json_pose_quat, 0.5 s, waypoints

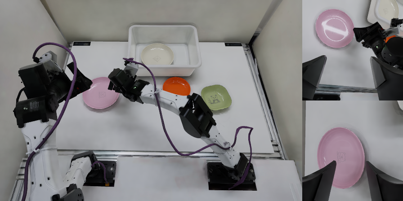R 394 220 101, 74 35 -57, 5 -88 -48, 59. L 262 320 296, 81 -6 -59, 23 -88 41, 87. Camera -98 45 877, 46 1 -89, 1 -100 0
{"right": {"position": [0.394, 0.220, 0.101], "rotation": [0.236, -0.884, 0.080, -0.397], "gripper": 0.059}, "left": {"position": [0.262, 0.320, 0.296], "rotation": [0.135, 0.869, 0.199, 0.433], "gripper": 0.087}}

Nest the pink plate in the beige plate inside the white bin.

{"right": {"position": [0.391, 0.218, 0.069], "rotation": [0.220, -0.884, 0.093, -0.402]}, "left": {"position": [0.262, 0.320, 0.295], "rotation": [0.137, 0.868, 0.196, 0.435]}}
